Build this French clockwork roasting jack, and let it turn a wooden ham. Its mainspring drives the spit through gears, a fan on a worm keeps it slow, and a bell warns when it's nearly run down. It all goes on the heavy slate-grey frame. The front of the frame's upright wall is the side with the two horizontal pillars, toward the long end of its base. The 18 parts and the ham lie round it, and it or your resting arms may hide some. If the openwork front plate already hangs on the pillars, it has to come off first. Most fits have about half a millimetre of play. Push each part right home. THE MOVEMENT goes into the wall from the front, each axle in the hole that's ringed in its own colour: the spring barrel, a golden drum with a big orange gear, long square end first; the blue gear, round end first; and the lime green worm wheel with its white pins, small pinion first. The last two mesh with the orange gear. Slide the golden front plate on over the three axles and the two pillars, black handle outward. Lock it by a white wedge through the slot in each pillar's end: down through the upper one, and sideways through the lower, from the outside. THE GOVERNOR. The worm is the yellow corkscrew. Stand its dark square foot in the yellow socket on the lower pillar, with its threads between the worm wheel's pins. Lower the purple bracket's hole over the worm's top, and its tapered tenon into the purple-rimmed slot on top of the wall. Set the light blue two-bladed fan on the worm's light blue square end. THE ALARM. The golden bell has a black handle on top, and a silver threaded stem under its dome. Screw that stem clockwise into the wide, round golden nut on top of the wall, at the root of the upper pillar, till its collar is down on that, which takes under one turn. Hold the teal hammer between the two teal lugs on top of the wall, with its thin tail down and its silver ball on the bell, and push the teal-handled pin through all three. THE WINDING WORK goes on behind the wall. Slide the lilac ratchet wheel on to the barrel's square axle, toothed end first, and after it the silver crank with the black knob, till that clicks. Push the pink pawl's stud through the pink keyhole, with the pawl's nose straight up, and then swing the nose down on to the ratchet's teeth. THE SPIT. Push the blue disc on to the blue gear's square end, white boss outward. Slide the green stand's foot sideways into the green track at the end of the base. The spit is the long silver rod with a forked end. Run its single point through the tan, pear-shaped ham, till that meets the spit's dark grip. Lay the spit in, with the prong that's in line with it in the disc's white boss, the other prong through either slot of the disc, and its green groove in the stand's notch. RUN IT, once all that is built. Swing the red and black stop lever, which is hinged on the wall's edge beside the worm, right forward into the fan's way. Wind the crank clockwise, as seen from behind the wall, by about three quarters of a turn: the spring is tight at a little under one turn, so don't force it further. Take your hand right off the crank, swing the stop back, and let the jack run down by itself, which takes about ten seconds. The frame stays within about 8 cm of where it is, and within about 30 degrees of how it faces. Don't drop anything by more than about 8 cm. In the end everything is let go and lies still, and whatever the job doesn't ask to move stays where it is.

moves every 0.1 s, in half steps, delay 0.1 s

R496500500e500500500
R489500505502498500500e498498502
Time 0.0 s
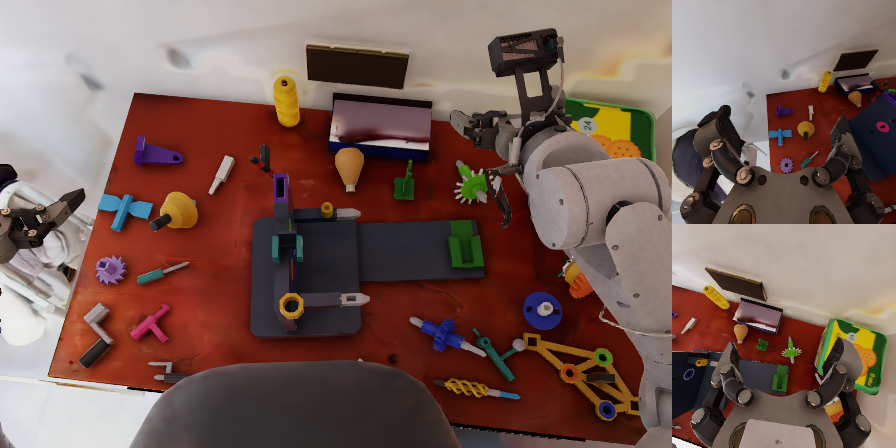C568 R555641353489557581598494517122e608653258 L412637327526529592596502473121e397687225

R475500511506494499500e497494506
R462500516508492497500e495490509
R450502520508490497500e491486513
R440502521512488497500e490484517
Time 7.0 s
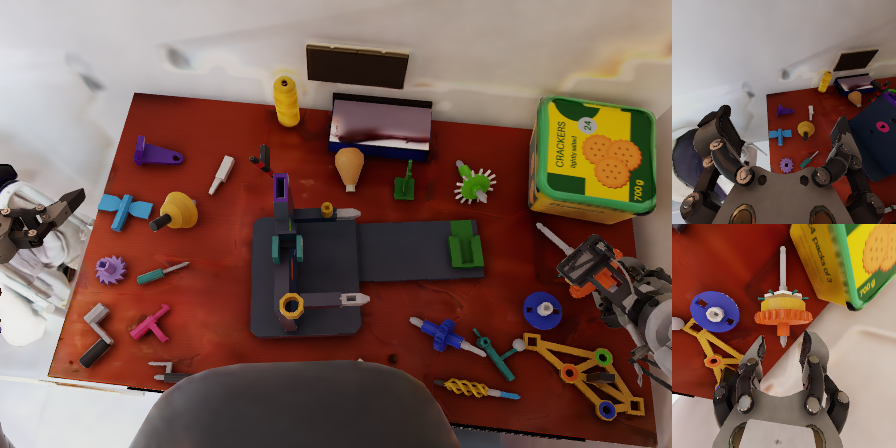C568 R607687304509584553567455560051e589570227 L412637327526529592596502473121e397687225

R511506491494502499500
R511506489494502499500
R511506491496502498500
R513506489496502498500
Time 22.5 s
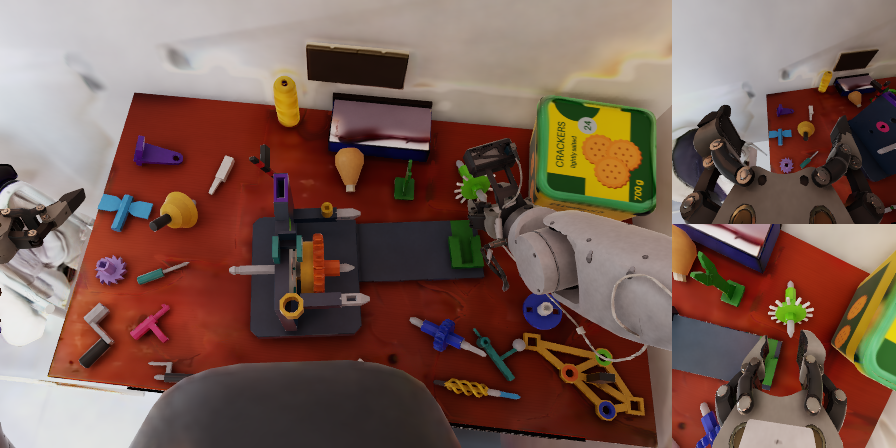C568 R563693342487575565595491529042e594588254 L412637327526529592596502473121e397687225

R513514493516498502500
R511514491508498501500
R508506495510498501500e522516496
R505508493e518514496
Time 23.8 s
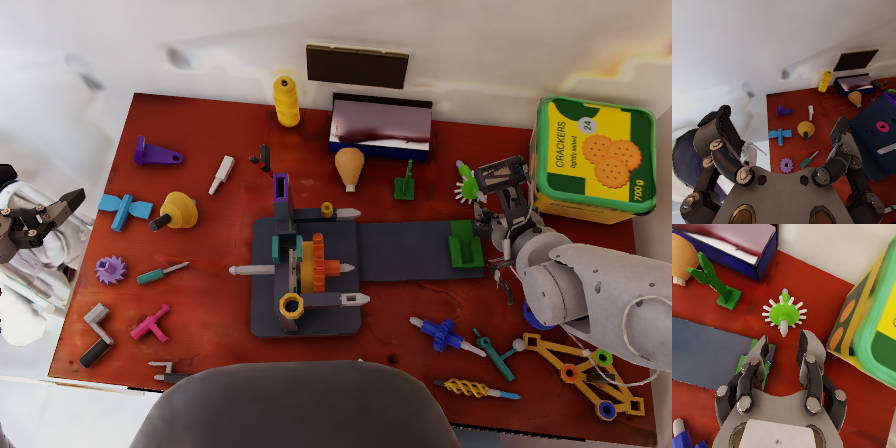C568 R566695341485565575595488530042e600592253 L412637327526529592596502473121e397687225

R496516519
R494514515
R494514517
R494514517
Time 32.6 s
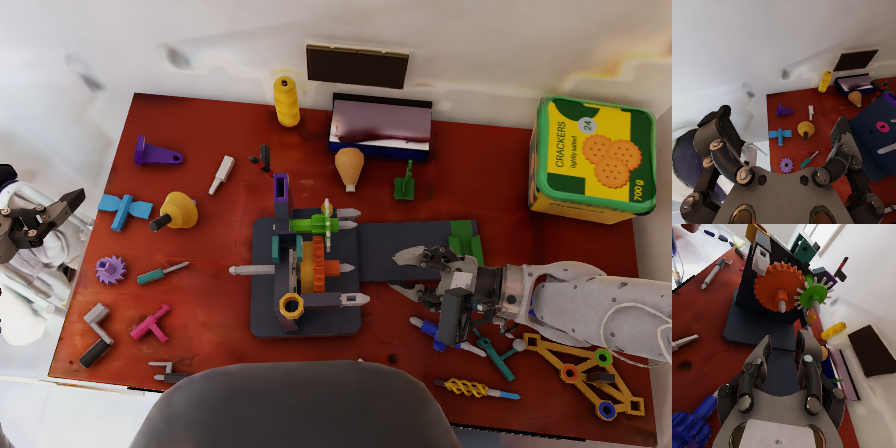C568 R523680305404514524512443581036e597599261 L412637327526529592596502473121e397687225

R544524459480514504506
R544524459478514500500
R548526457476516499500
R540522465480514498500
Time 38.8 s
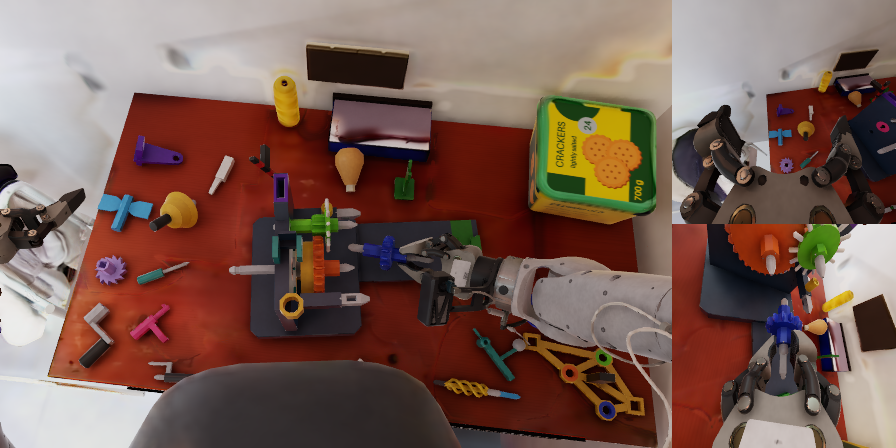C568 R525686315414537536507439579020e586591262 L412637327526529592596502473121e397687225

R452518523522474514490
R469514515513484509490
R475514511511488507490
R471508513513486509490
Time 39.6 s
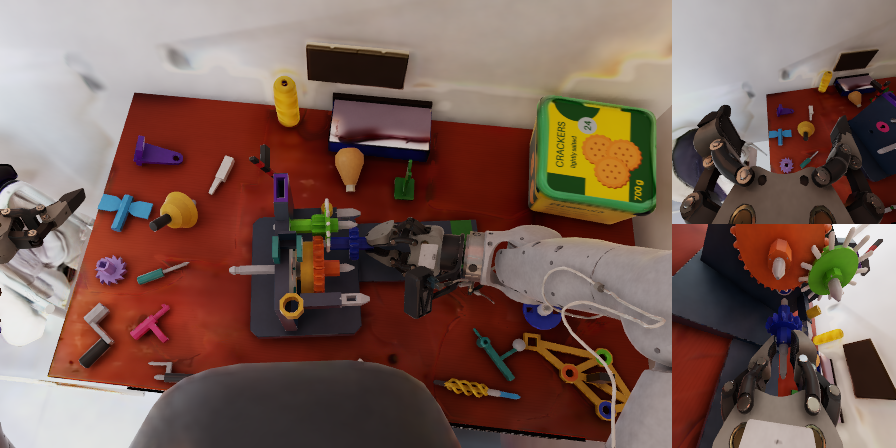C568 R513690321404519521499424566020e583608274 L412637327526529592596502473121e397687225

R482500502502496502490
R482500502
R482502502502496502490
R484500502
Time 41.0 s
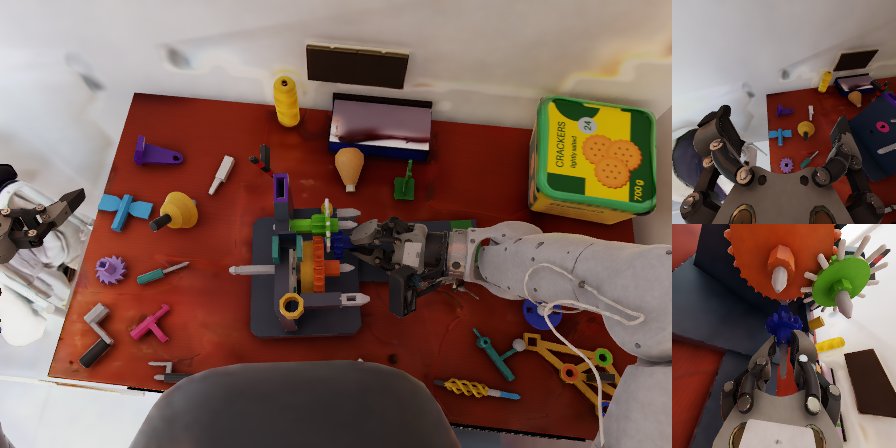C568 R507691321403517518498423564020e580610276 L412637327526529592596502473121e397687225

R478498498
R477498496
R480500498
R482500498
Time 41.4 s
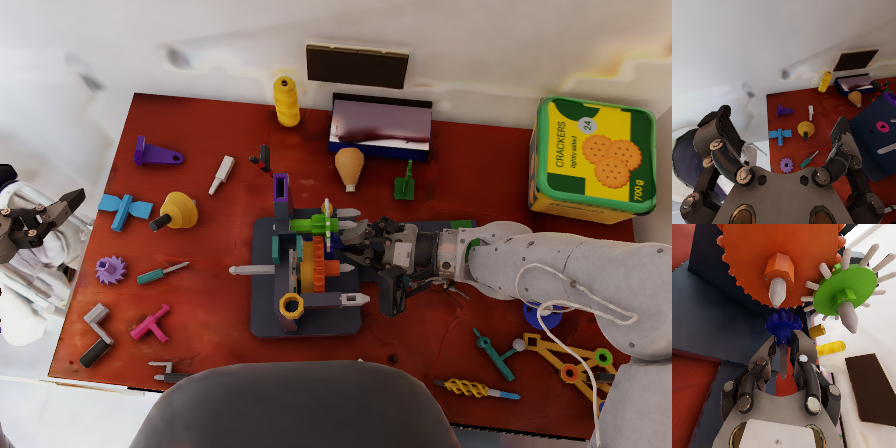C568 R503690321403517518498423564020e578610277 L412637327526529592596502473121e397687225

R482500498
R484498500
R484498498
R486500500
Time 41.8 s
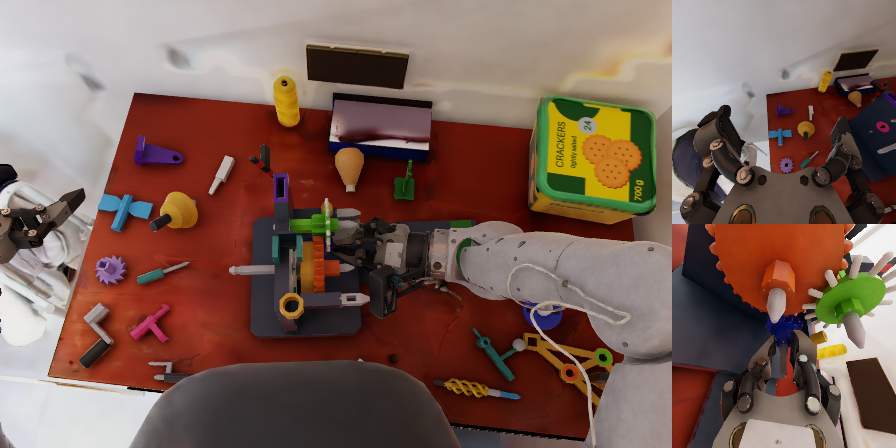C568 R500690321403517518498423564020e577610277 L412637327526529592596502473121e397687225

R492498499
R494498499
R494498499
R494498499
R494498499
R494498499
R494498499
R494498499
R498498500
R500498500
R500498500500500500514
R500498500500500500512
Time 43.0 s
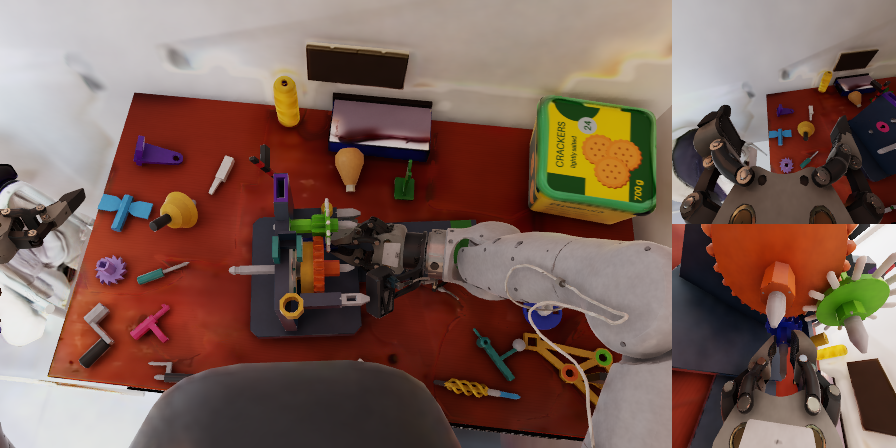C568 R499690321403517518498423564020e576610277 L412637327526529592596502473121e397687225

R510496499500500500509
R522494500
R546494495498504498500
R563494491496508498500
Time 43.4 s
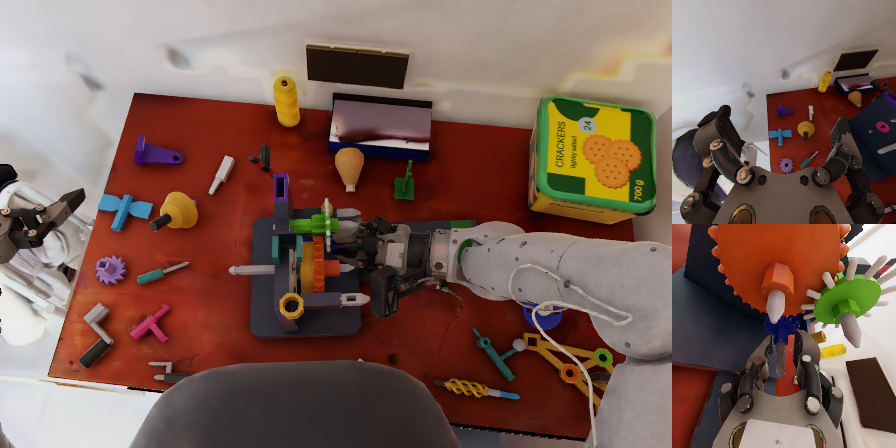C568 R502690321403517518498423564029e578609276 L412637327526529592596502473121e397687225

R571500490491520495500
R569506490487530493500
R565506489485534492500
R565506489485536492500
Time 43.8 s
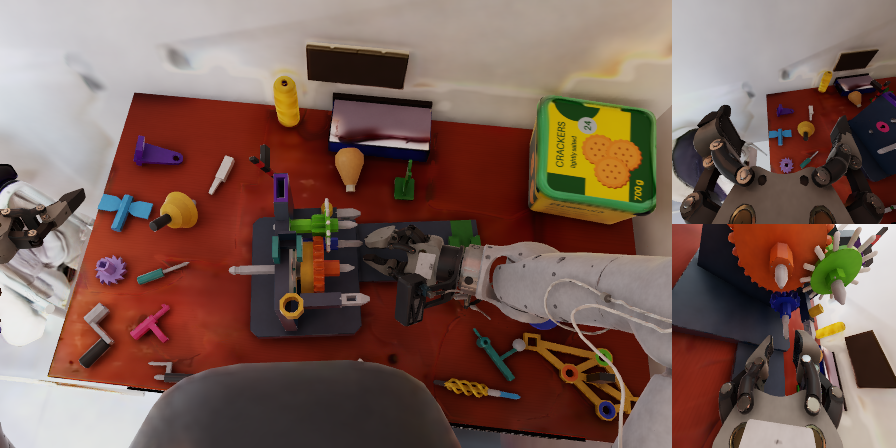C568 R515691319408523531506428569029e585604272 L412637327526529592596502473121e397687225

R565506489485536492500
R565508487485534492500
R565508487483534492500
R565508487483536492500
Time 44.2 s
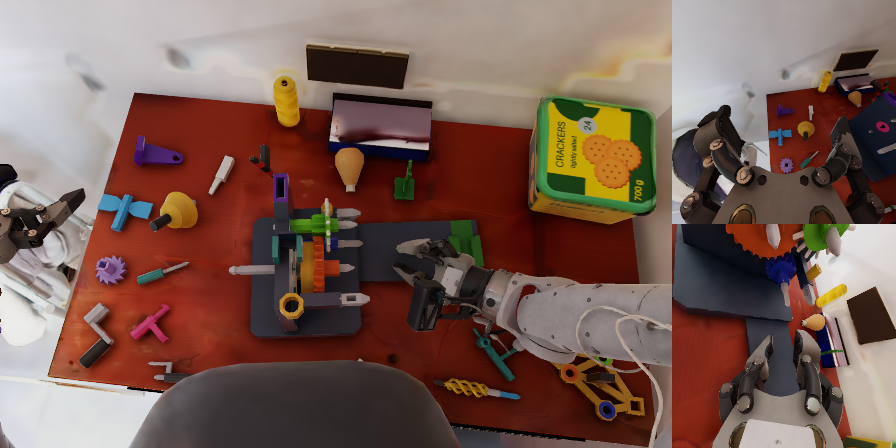C568 R527693316420533550519435574029e589597265 L412637327526529592596502473121e397687225

R565506487483534492500
R565504487483534492500
R567504489481534492505
R565502489479532492505
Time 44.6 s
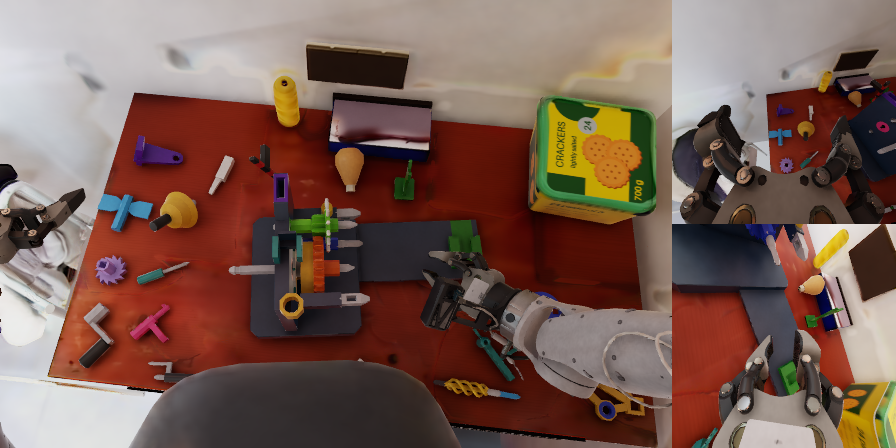C568 R540695314437545563534443575030e592591258 L412637327526529592596502473121e397687225

R565500491479530492508
R565498491479530492506
R567498489477530492508
R567496489477530492505
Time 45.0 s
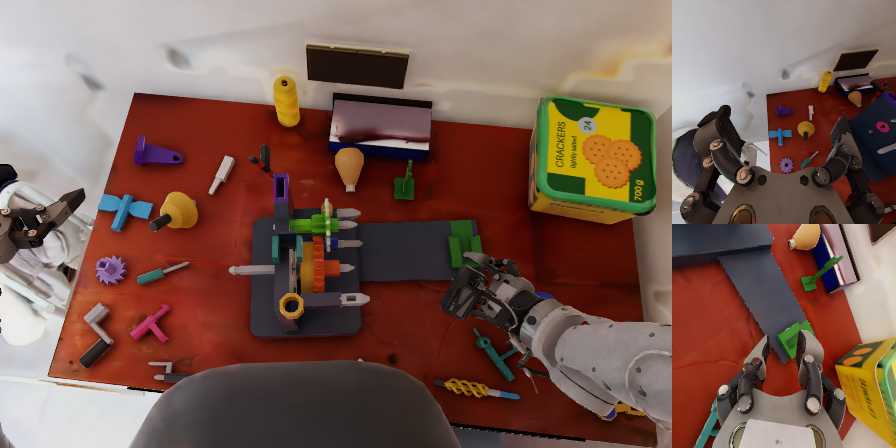C568 R554696312454559567548453574039e591583251 L412637327526529592596502473121e397687225

R565494487477530494508
R563494483477530494506
R562494479477530496505
R560494475478528498500
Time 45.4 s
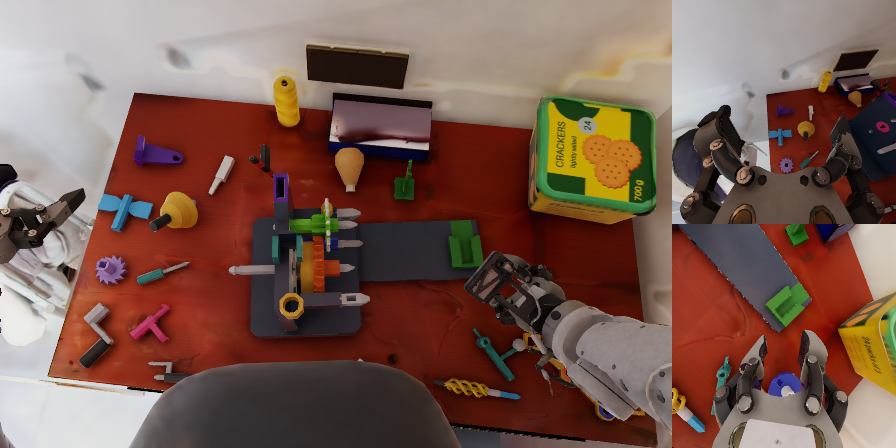C568 R567696309471572563563464569047e589576244 L412637327526529592596502473121e397687225

R557494472476528501500
R555492468476530501500
R555490466478530500500
R552490462478530502500
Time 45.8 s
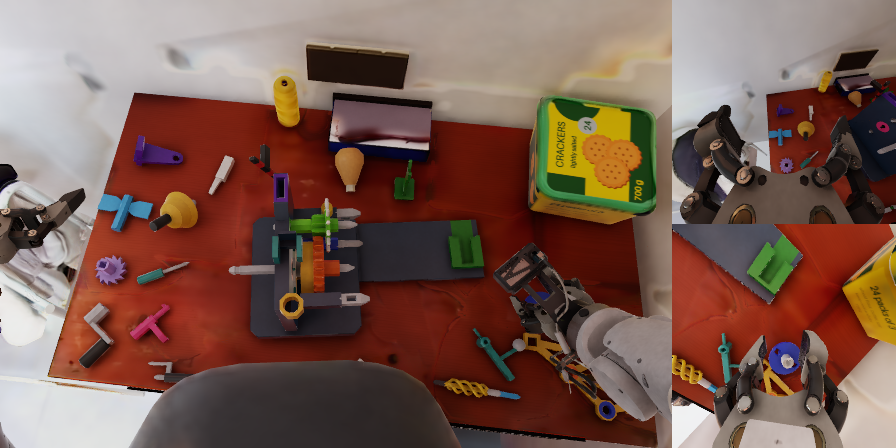C568 R578695303483582554577476560048e585572237 L412637327526529592596502473121e397687225

R550492460476530503500
R546492463476528503500
R544492465476528501500
R542494465474528501500
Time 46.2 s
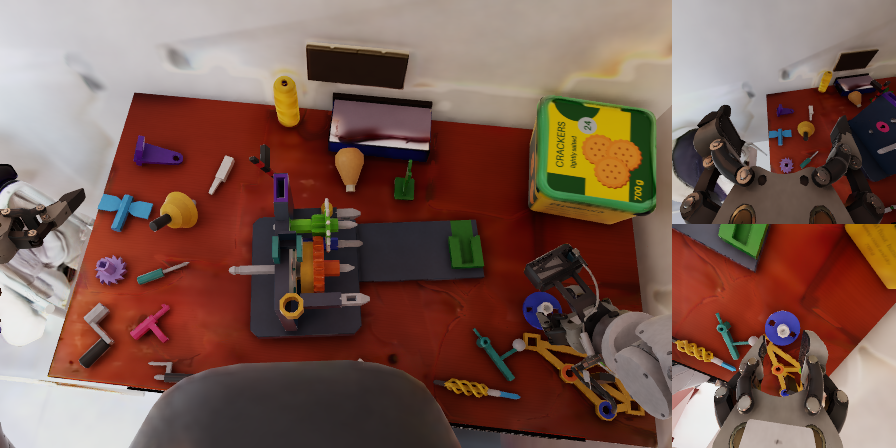C568 R588694293492592539590489543048e581568233 L412637327526529592596502473121e397687225

R537496468474524501500
R535496472474524499500
R531498470470522499500
R529500471470522499500
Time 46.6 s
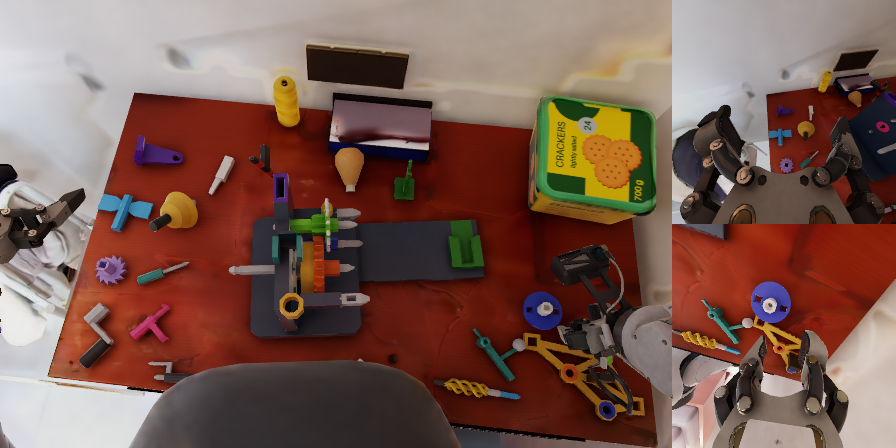C568 R594694287497597523596497529048e578567234 L412637327526529592596502473121e397687225

R525500475470520497500
R519502474468518498500
R519502476468518498500
R519504476470520499500
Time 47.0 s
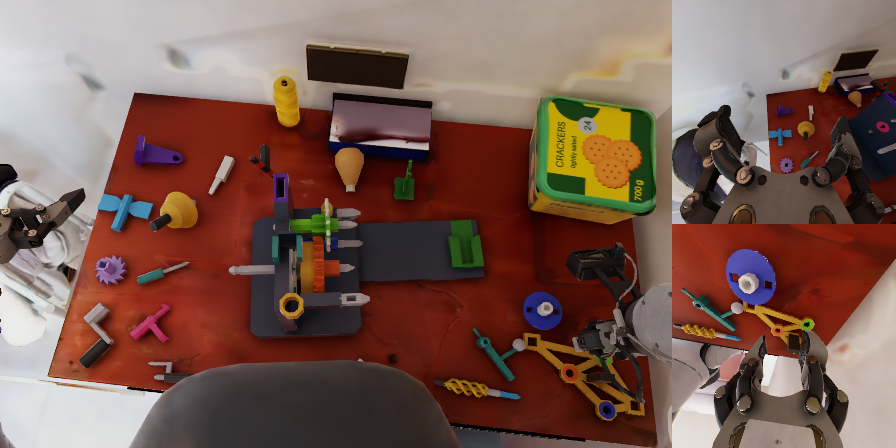C568 R599694281499600497599501512048e574569241 L412637327526529592596502473121e397687225

R518502478472518499500
R516502478474516499500
R512504485480512498500
R511504487484510500500
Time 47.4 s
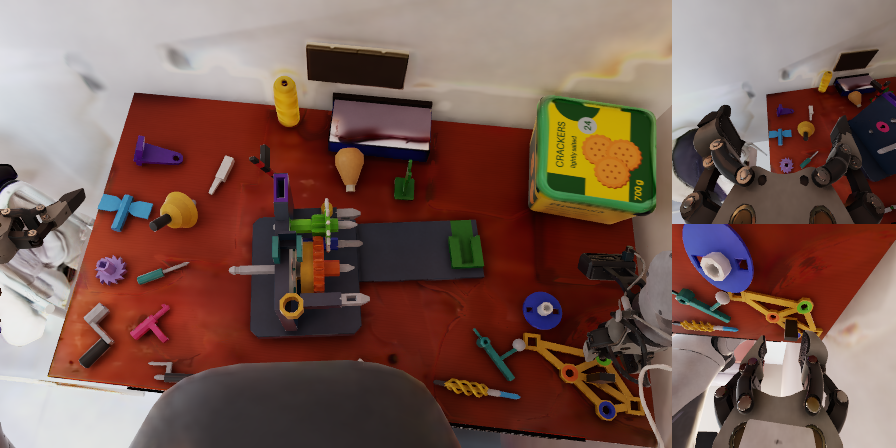C568 R602694277499598480600502501048e574572247 L412637327526529592596502473121e397687225

R509502489484510500500
R511502489484510500500
R509504489486508500500
R507504489488508501500
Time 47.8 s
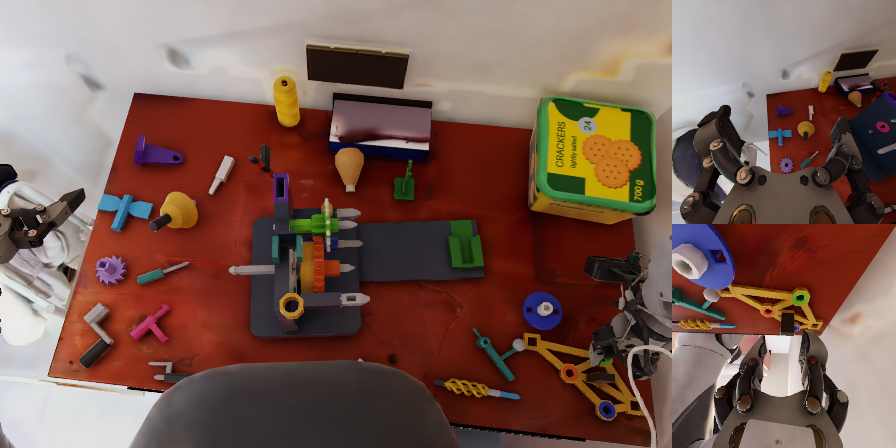C568 R604694275497595470600501494048e575575251 L412637327526529592596502473121e397687225

R507502489490508501500
R505502493494504499500
hold
hold
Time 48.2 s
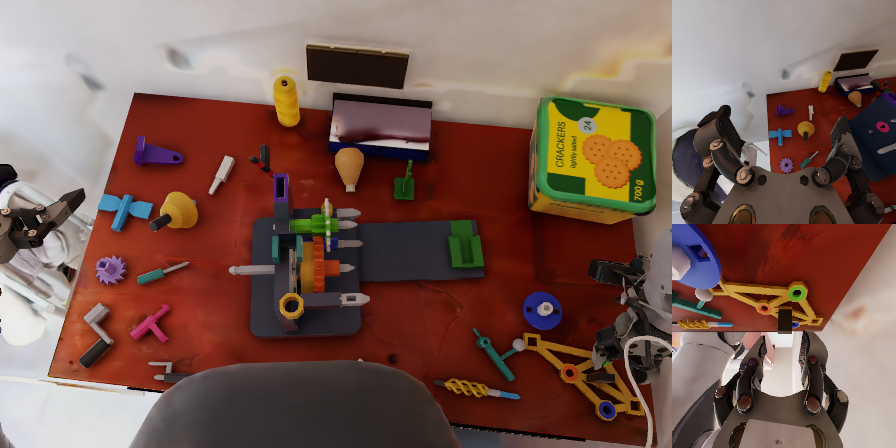C568 R605694273496593464600501490048e576577253 L412637327526529592596502473121e397687225

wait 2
R499514494
R499528488
R499524488
R497520490
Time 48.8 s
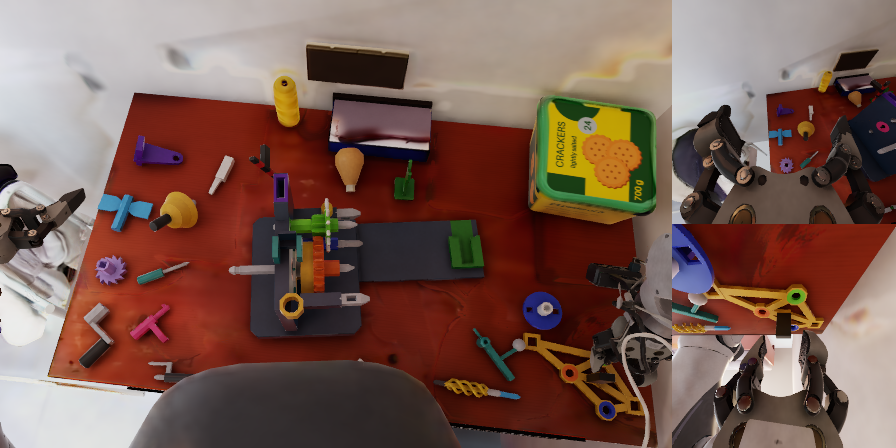C568 R605698272496593464600500490048e577578255 L412637327526529592596502473121e397687225

R499522492
R497522488
R497518490
R497512494
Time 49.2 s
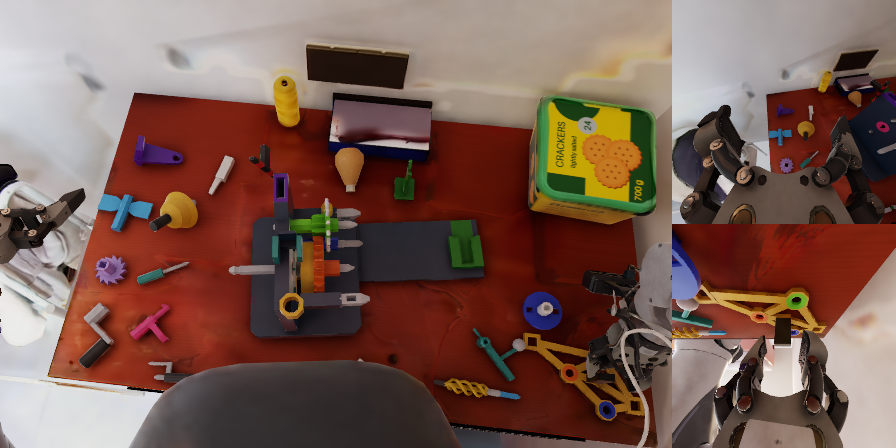C568 R605701271497593464600500490048e578580256 L412637327526529592596502473121e397687225

R497512494500500500493
R497514494500500500493
R497516492500500502495
R497512494
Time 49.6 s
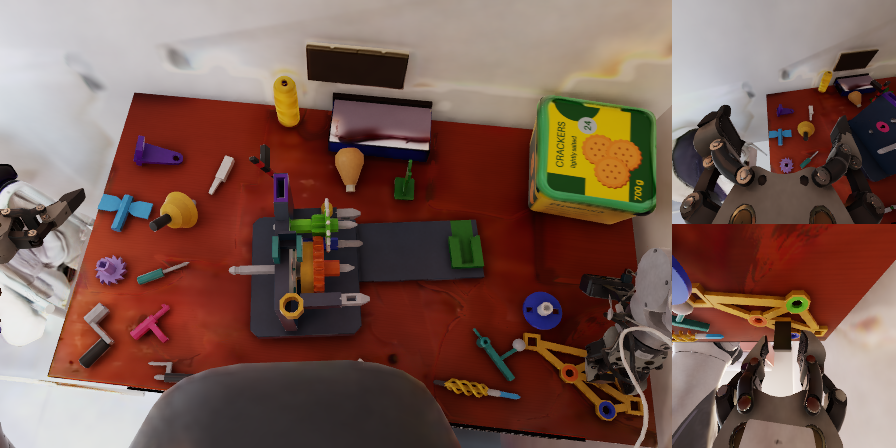C568 R605703270497593464600500490042e578580257 L412637327526529592596502473121e397687225

R497506494498500500460
R498504496500500500460
R498502498500500500472
R498502500500500500476
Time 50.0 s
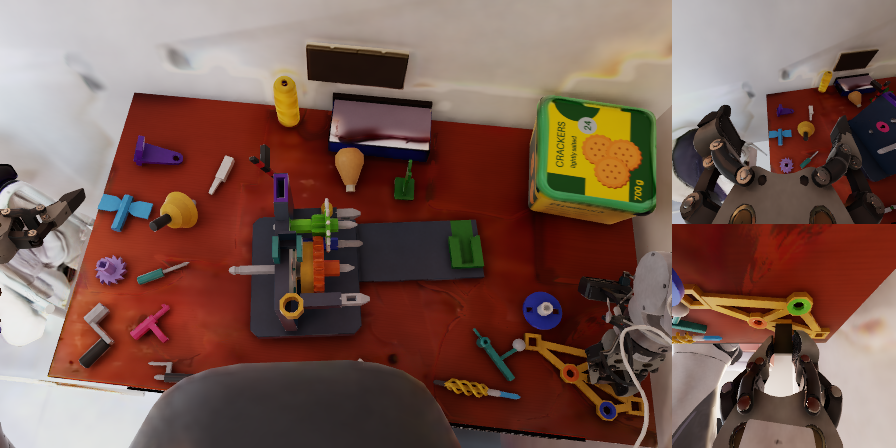C568 R605704269497593464600500490026e579581257 L412637327526529592596502473121e397687225

R498502498500500500476
R498502498500500500476
R498484500 L507502513
R498466500 L517504524496500500500
R489452505505498506490 L531508543492500501500e461468512
R479448508507496509490 L538510554492500501500e452458519
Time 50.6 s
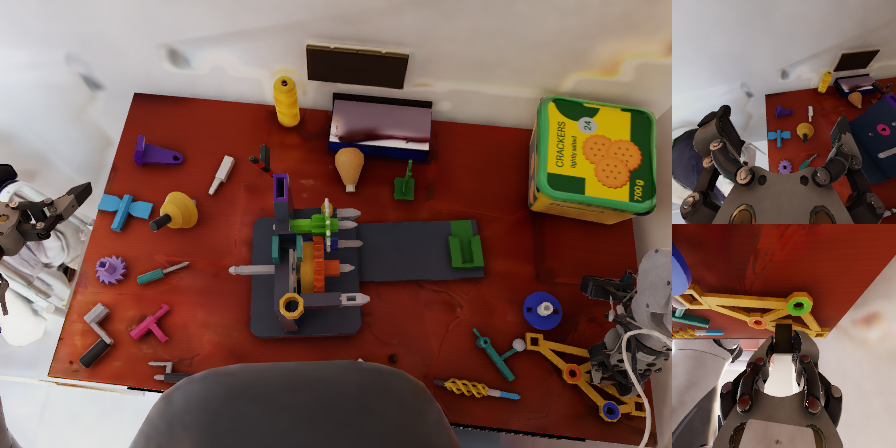C568 R604700269496593464600500491026e578579255 L415637330525530592596501473121e396686227

R477452511507496507490 L536514554492500505500
R466454516511494513490 L535516548488500503489
R450454520514490519490 L535518548486500502489
R444454520516490520490 L533520547484500504493e476456541
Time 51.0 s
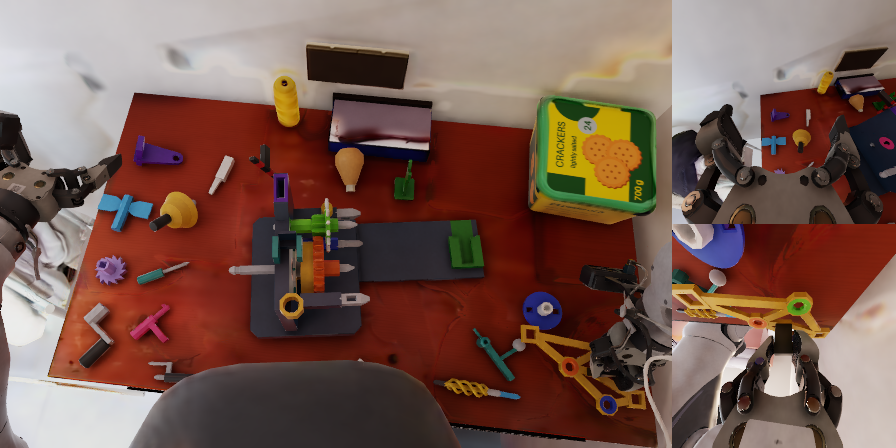C568 R598691271490595469599509495026e576573247 L422641341524537590596500474115e390679234

R440456523516490520490 L529526541480500504473e470448539
R440456525518490520490 L524530534476500505473
R444460522518490518490 L521530528476498503483
R443466526520488518490 L519526526477498507473e486448542
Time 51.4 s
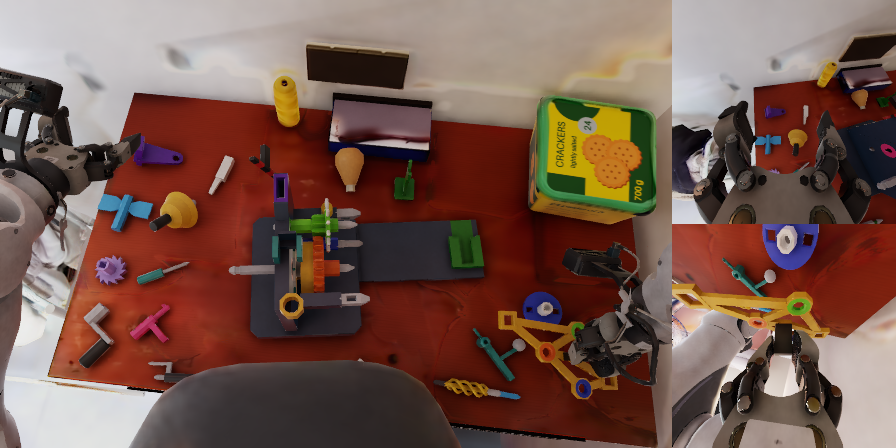C568 R587683276479595479597522503026e577568237 L427647348523551583597498474086e386670242

R439470531522486518490 L519528524475500509475e483438544
R450476526518490514490 L508520517479500510485
R451484531520490514490 L505514511479500512500
R444490540526486515490 L503512508476500517500e496442539
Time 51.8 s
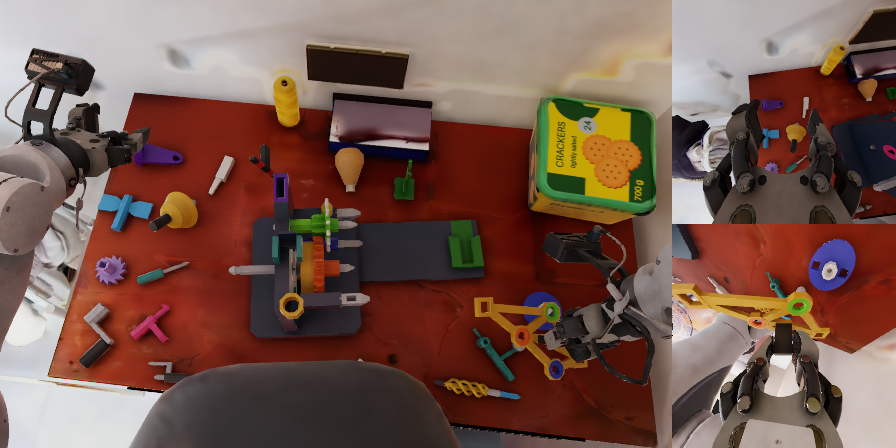C568 R577677281470595489594531514026e578566231 L430652352519565573597500475061e385661250

R457492529519490510490 L503506508483502514500e489444525
R457498531521490510490 L494502503484502518500
R450504544529486511490 L492506497478502522500
R459502531521490508490 L496498498486502516500
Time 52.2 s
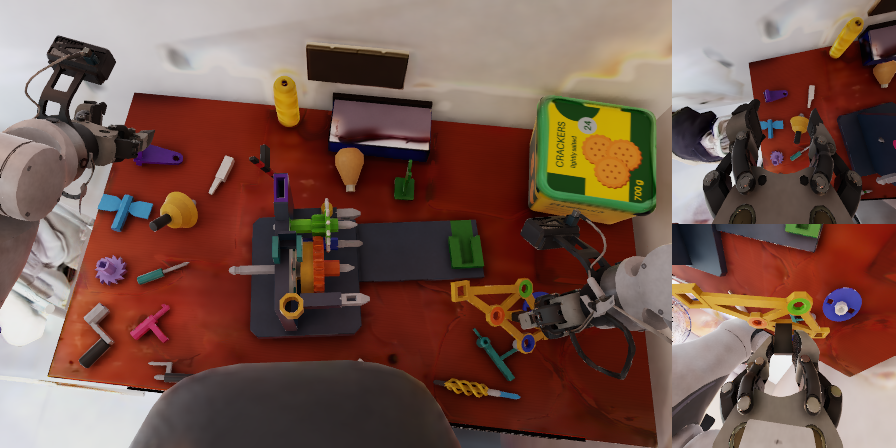C568 R568677289464593503590534527026e580567229 L430655353512577562596507473061e384650256

R459504531521490508490 L488496499486500520500
R450506544529486509490 L490506497479502524500e494390515
R463506526519490508490 L490498499486500520500
R464508522519488506490e525512505 L484494502486500520500
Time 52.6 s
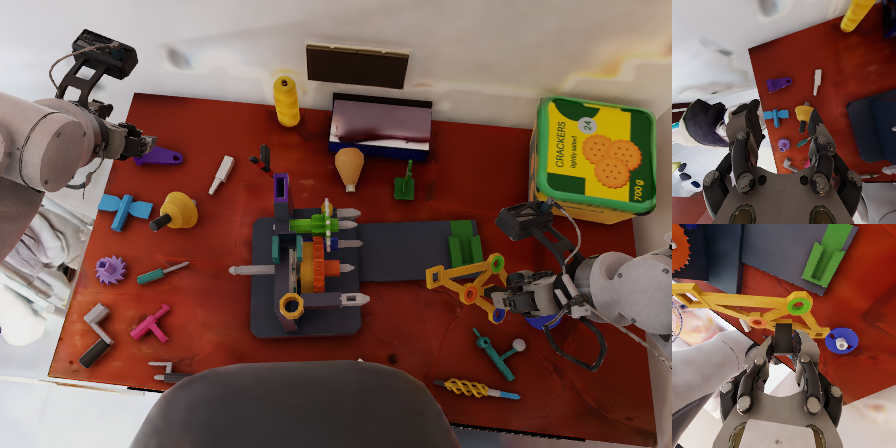C568 R560678297458590516586532540026e582568230 L430657352502585552594516470061e383633259

R458508537529484507490 L490504497479502524500
R448510540531480509490 L490500497475502529500
R450512540531478509490 L486498498475502531500
R452512537531478509490 L484496498475502531500
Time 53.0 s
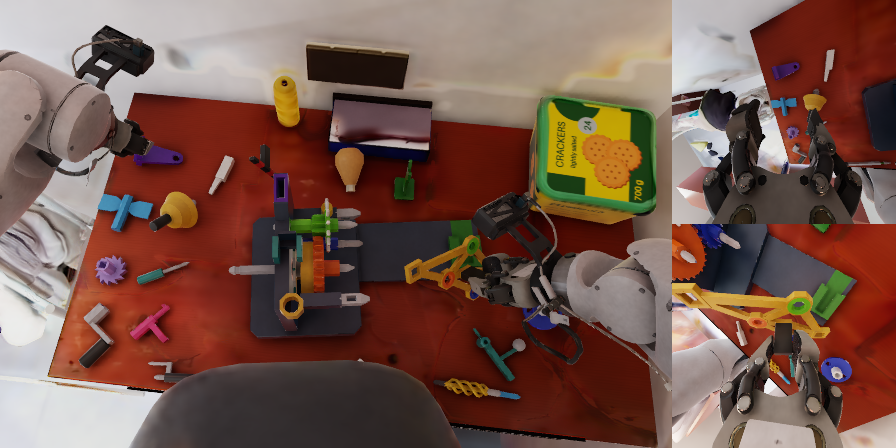C568 R552679304453583529579525556026e587571232 L428659351488592538590526465061e388616263

R456512535529480509490 L486498498475502531500
R457510531527478509490 L486498498475502531500
R459510529525476509490 L486500498475502531500
R462506524523476512490 L484498498477502531500
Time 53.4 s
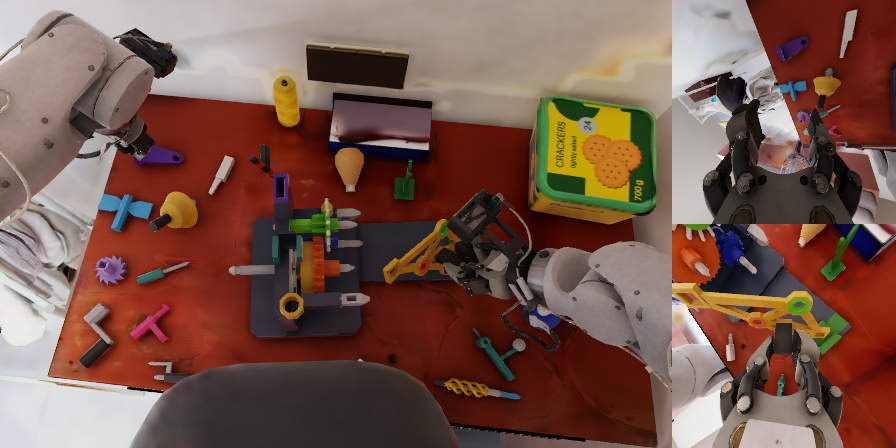C568 R544682311443574537567515573026e593577238 L426660349470593520582536456061e402600268

R464504522520476514490 L484498498477502531500
R468500518518474516490 L484498498475500531500
R469500513516472516490 L486498500475500531500
R473498509512470517490 L486500502479502530500
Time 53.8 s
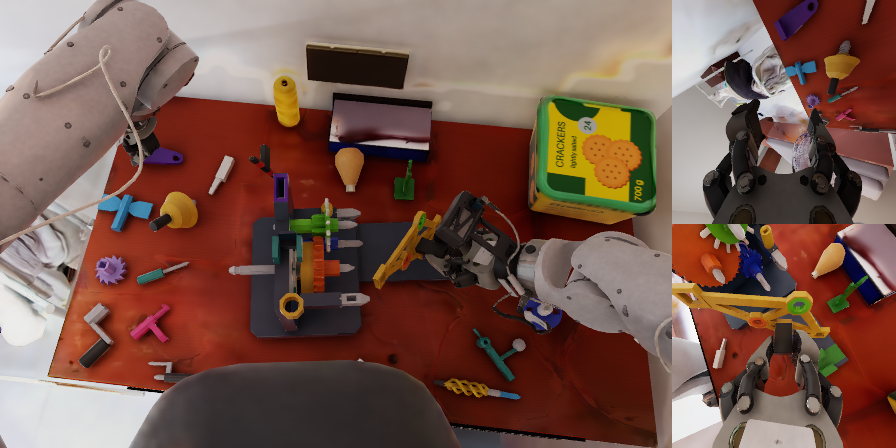C568 R537682315430562535550508586026e599585245 L424662348453588504573541446061e423593272

R473496507510470517490 L486502504481502528500
R475494507510470517490 L497520508486498516500
R474494503510468519490 L506532519493496509500
R478494504508472517490 L515548525500494496489
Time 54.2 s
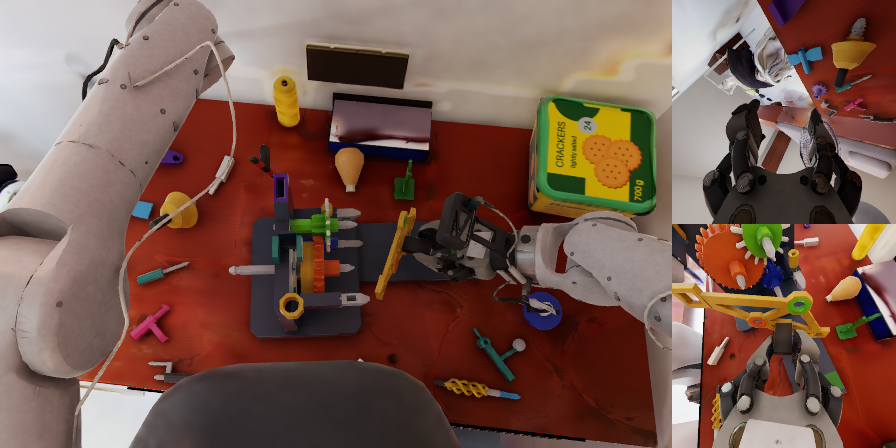C568 R532681316417551522528505596026e603594251 L425665348443582493568542440061e444597276

R480496504508476515490 L523554530507494489489
R484496504505480511490 L523548524506494485493
R484496504505480511490 L529552523508494481492
R482496504507476513490 L535558526510492477493
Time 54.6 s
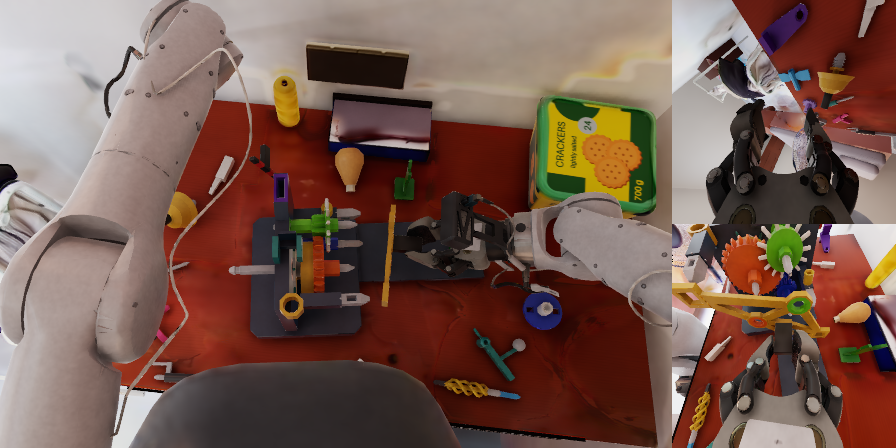C568 R528680317410542509510501599026e604602256 L429675353450586494574539445050e448608279

R484496504505480511490 L530552521508492477495
R478500502503488508490e475508529 L534550520511492475500
R466498500503490506490e467496528 L541552524515490468500
R477502496500494500490 L542550518512490466500
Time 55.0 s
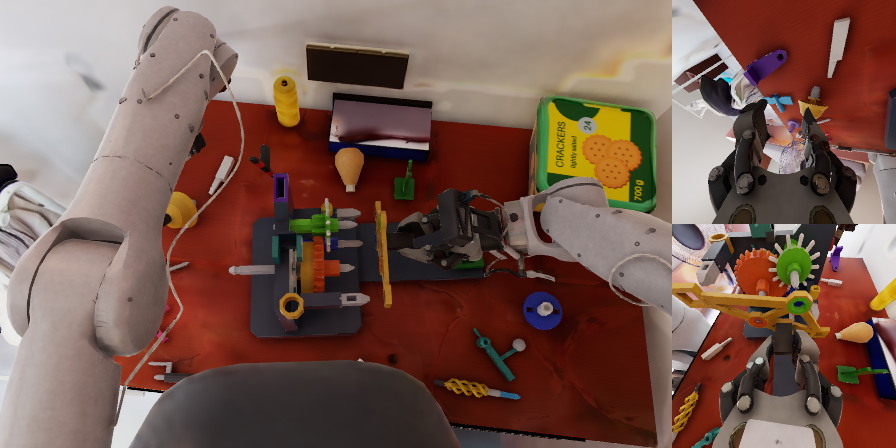C568 R524679317406535499498498600026e602606261 L437685359466594499583529452044e445614281

R492502499 L540544514514490466500
L540540512513490468500
L533530510511490473500
L525524507508492479500
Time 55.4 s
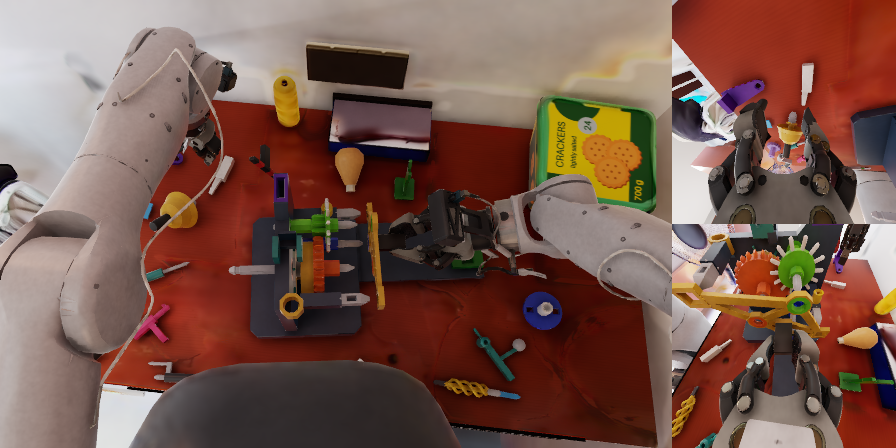C568 R522679317407535497496498600026e599606263 L445693363488599507591514460044e440611281

Re483488506 L519518504506494481500
Re481486508 L519516506506496483500
L515514504505496487500
L515512504505496489500
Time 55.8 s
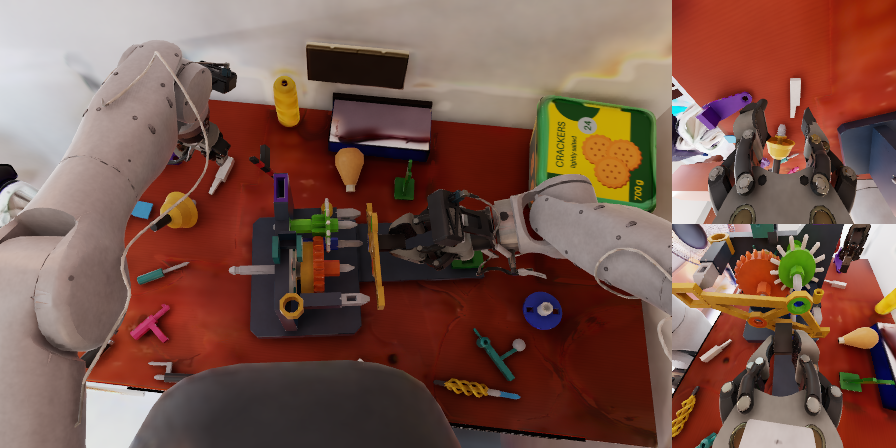C568 R522680317407536497496498600026e597604264 L449697364500599512593504464044e437609281

L512510503503496492500
L508508501501498494500
Re483488506 L508506503503498494500
Re481488508 L508510503503498492500
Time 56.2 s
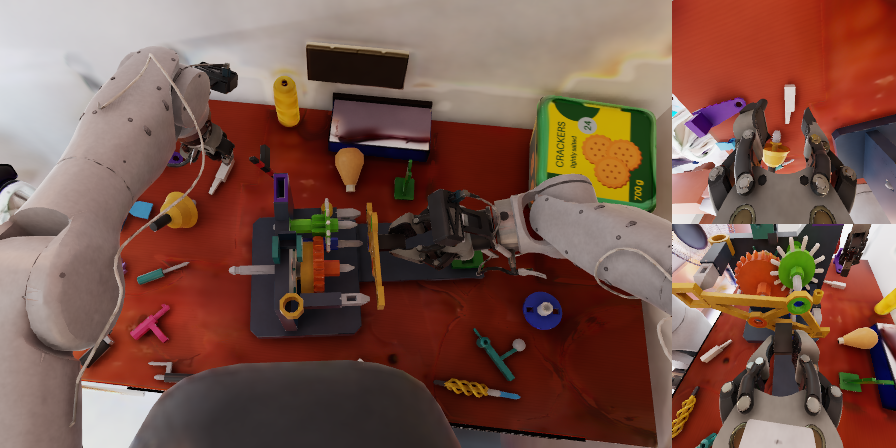C568 R522679317406535497496498600026e597604264 L451698365505599515594500466044e436609281

L510510501503498492500
L506506501
L504502498
hold
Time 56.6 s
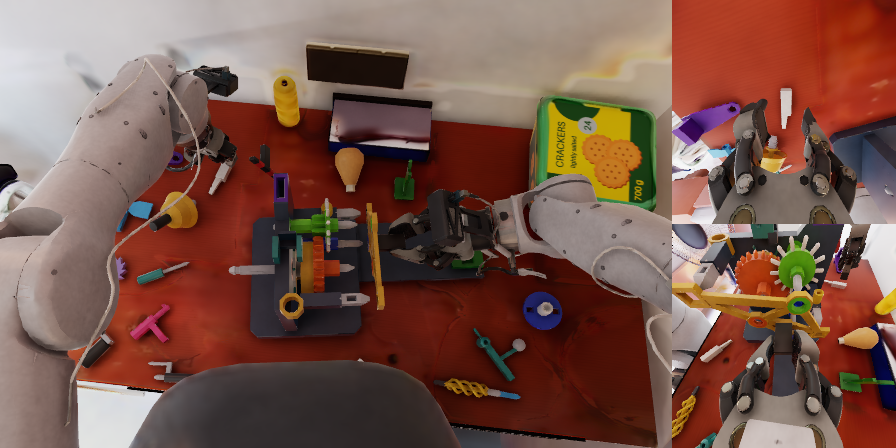C568 R522679317407536497496498600026e595603265 L453700366509598516594497467044e435609281

hold
hold
hold
hold
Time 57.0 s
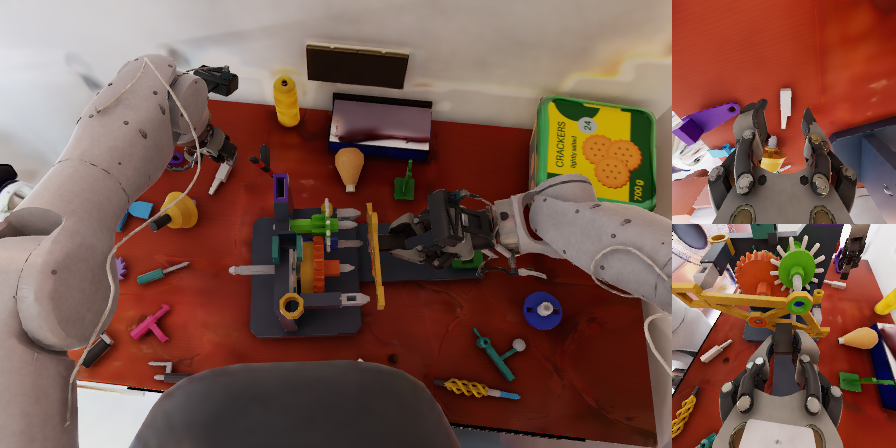C568 R522679317407535497496498600026e595603265 L453700366509598516594497467044e435609281

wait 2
R498502500
R494504501502500500490
R492504499
R490504497
R486502498
R482502498
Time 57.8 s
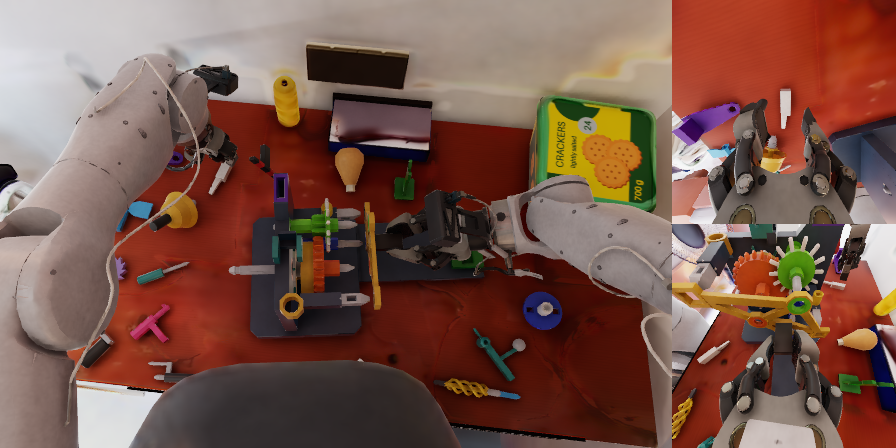C568 R521680317407536498497497600026e594602265 L453699366509598517594497467044e435609281

R480500498e477490511
R480498498e475488509
R481500496
R482500498
